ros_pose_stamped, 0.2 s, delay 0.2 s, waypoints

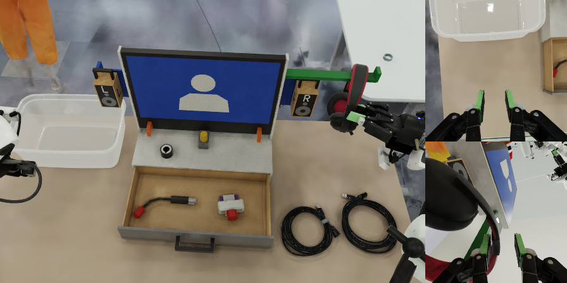R 647 -384 273, 29 95 10, -92 26 28, 34. L 455 391 261, 39 -1 -92, -3 -100 -1, 31. Camera 24 -54 1009, 58 2 -82, 3 -100 0
right_pose: {position: {x: 0.6469, y: -0.3836, z: 0.2734}, orientation: {x: -0.317, y: 0.591, z: 0.521, w: 0.528}}
right_gripper: {position: 0.0342}
left_pose: {position: {x: 0.4551, y: 0.3912, z: 0.2615}, orientation: {x: 0.980, y: -0.017, z: 0.199, w: 0.001}}
left_gripper: {position: 0.0308}

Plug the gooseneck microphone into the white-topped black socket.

right_pose: {position: {x: 0.6347, y: -0.4365, z: 0.2735}, orientation: {x: -0.319, y: 0.592, z: 0.519, w: 0.528}}
right_gripper: {position: 0.0344}
left_pose: {position: {x: 0.4546, y: 0.3908, z: 0.2613}, orientation: {x: 0.980, y: -0.018, z: 0.199, w: 0.000}}
left_gripper: {position: 0.0303}
